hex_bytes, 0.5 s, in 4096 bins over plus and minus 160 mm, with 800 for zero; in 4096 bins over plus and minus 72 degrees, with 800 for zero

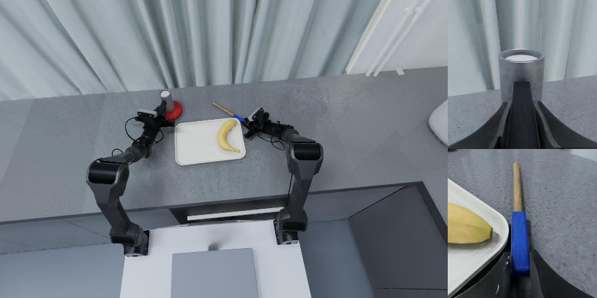R 90 901 661, -68 45 58, 65 0 76, 15. L -280 817 671, 19 10 98, 98 0 -19, 18. Camera 917, -1 87 50, 100 1 0

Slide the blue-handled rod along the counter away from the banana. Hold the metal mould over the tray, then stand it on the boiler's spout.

8268FD7E97897FE842FFF8978037F98038297FFFFF
